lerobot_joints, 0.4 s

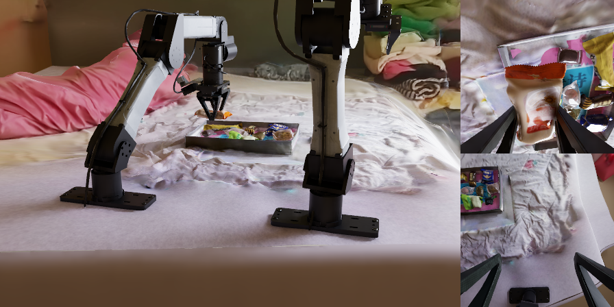R joints -12 76 99 -85 -5 -11, 268 -273 309, 48 -1 -88, -1 -100 1, 98. L joints -12 138 136 -86 1 -97, 461 135 96, 2 -2 -100, 100 -8 2, 47. Camera -917 -303 420, 92 26 -29, 27 -96 0
{"right_j1.pos": -12.2, "right_j2.pos": 75.9, "right_j3.pos": 99.3, "right_j4.pos": -85.2, "right_j5.pos": -5.3, "right_j6.pos": -10.8, "right_grip.pos": 100, "left_j1.pos": -11.6, "left_j2.pos": 138.3, "left_j3.pos": 136.0, "left_j4.pos": -86.3, "left_j5.pos": 0.6, "left_j6.pos": -97.0, "left_grip.pos": 48}

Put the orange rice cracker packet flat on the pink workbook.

{"right_j1.pos": -12.2, "right_j2.pos": 75.9, "right_j3.pos": 99.3, "right_j4.pos": -85.2, "right_j5.pos": -5.3, "right_j6.pos": -10.8, "right_grip.pos": 100, "left_j1.pos": -10.0, "left_j2.pos": 144.2, "left_j3.pos": 139.8, "left_j4.pos": -85.1, "left_j5.pos": 0.2, "left_j6.pos": -104.1, "left_grip.pos": 43}
